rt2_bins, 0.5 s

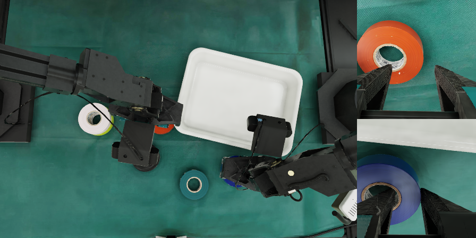R -162 -184 29, 0 0 -100, -17 -99 0, 24. L -27 53 44, 0 0 -100, 15 99 0, 43. Camera -137 3 676, 16 -3 -99, 1 -100 3

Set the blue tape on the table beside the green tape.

0 128 127 113 127 130 128 218 128 126 109 128 130 125 91
